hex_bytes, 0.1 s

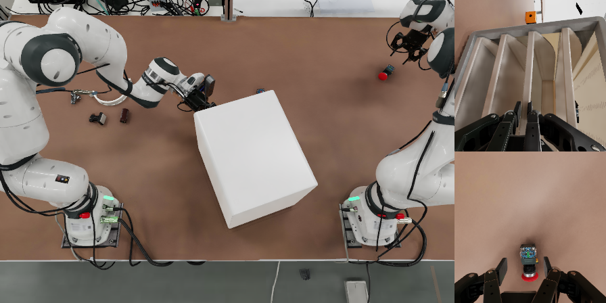R 788 973 851, 0 100 0, 68 0 -73, 62. L 3 901 466, 76 19 -63, 15 -98 -12, 15. Camera 1063, 1 93 37, 100 -1 0

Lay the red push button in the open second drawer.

7F98078848008008004DD8707DE742800800800FFF
